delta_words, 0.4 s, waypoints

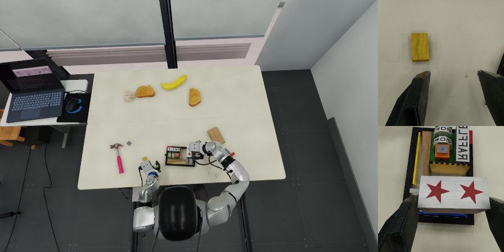R 12 1022 227, -69 72 2, 1 -1 100, 62. L -203 1054 164, -18 71 68, 88 -19 43, 48. Camera 1104, 0 94 35, 100 0 0

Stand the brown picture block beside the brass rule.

R left 25 down 7 tipnear 1 cw 2 tipleft 6 close 12 L left 37 down 7 near 4 ccw 6 tipleft 12 close 1
